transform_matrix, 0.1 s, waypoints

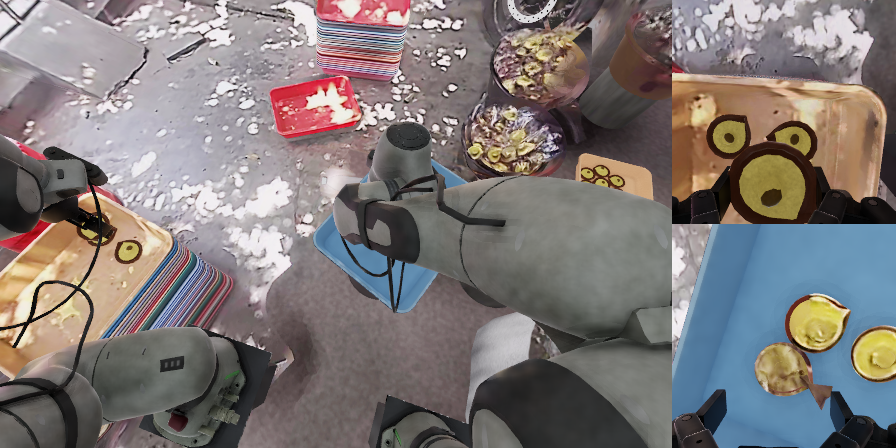R 450 -14 564, 0 3 -100, 0 -100 -3, 88. L 207 598 630, -1 7 -100, -11 -99 -7, 66. Camera 118 -19 1309, 37 12 -92, 31 -95 0
right matrix: 1.000 0.002 -0.004 0.450 0.002 -1.000 0.025 -0.014 -0.004 -0.025 -1.000 0.564; gripper: 0.088
left matrix: 0.994 -0.108 -0.013 0.207 -0.107 -0.992 0.069 0.598 -0.020 -0.067 -0.998 0.630; gripper: 0.066

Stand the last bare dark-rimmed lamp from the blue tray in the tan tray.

right matrix: 1.000 0.002 0.001 0.450 0.002 -1.000 0.022 -0.015 0.001 -0.022 -1.000 0.564
left matrix: 0.995 -0.091 -0.027 0.136 -0.089 -0.993 0.083 0.678 -0.034 -0.080 -0.996 0.636; gripper: 0.026
